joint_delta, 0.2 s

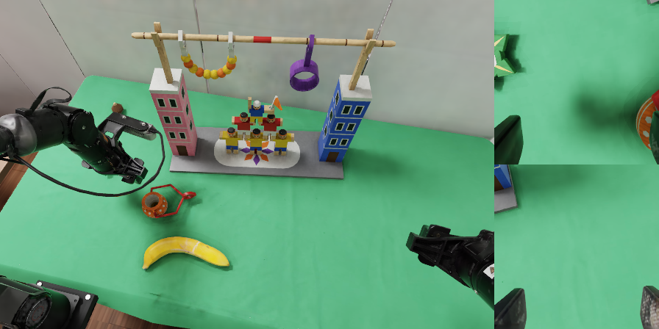R joints -6 43 -43 0 54 0, 215 -329 255, 62 -5 -78, -10 -99 -2, 67. L joints -5 92 -48 -1 40 5, 296 277 90, 16 -3 -99, -16 -99 0, 73. Camera 10 -66 724, 49 11 -86, 21 -98 0

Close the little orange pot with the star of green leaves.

R500500500500500500501 L558530481487487549508
